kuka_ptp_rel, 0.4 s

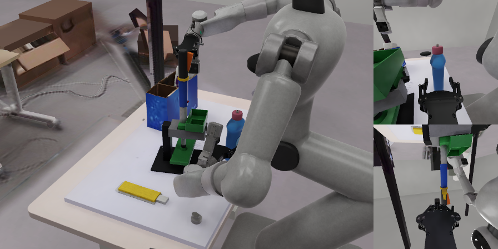R joints 68 53 -85 -84 -111 10 -65, 401 -44 359, -15 97 -17, -99 -15 0, 0. L joints -9 37 60 -74 -30 -38 -52, 204 -7 92, -7 -99 -7, -100 7 0, 70. Camera -165 1132 935, 35 -76 -54, -91 -42 0

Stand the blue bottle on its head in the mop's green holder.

L: PTP_REL {A1 -1.81, A2 -4.60, A3 1.15, A4 4.46, A5 -0.78, A6 -1.13, A7 -2.89}
L: GRIP(70.5)
